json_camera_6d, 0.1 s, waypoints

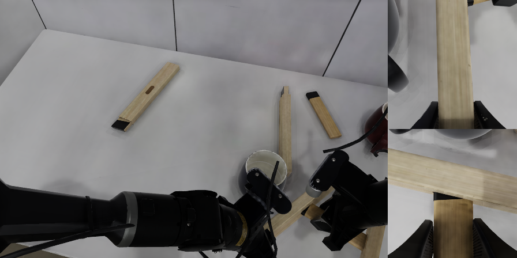R 227 154 554, -26 39 88, 66 -60 46, 28. L 119 186 547, 52 35 78, 54 56 -62, 22. Camera 625, 0 -55 -83
{"right": {"position": [0.227, 0.154, 0.554], "rotation": [-0.707, -0.700, 0.099, 0.656, -0.597, 0.462], "gripper": 0.028}, "left": {"position": [0.119, 0.186, 0.547], "rotation": [0.656, -0.748, -0.103, 0.544, 0.562, -0.623], "gripper": 0.022}}

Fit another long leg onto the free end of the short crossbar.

{"right": {"position": [0.224, 0.153, 0.551], "rotation": [-0.684, -0.723, 0.097, 0.686, -0.593, 0.422], "gripper": 0.000}, "left": {"position": [0.119, 0.185, 0.547], "rotation": [0.661, -0.739, -0.131, 0.539, 0.589, -0.602], "gripper": 0.000}}
